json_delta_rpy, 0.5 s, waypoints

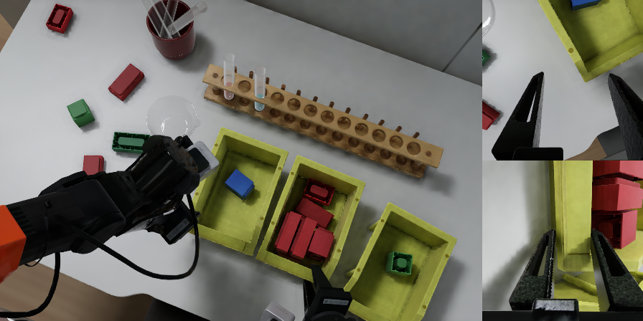R 285 -44 43, 66 46 -59, 66 3 75, 27. L 299 181 128, 37 -16 -91, -43 -90 -2, 53. Camera 178 29 937, 25 12 -96, 42 -91 0

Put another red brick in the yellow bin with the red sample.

{"right": {"position": {"x": 0.1, "y": 0.0, "z": 0.2}, "rotation": {"roll": 0.1, "pitch": 0.0, "yaw": 0.0}, "grip": 0.14}, "left": {"position": {"x": -23.5, "y": 144.4, "z": -32.2}, "rotation": {"roll": -0.8, "pitch": -0.4, "yaw": 39.0}, "grip": 0.56}}
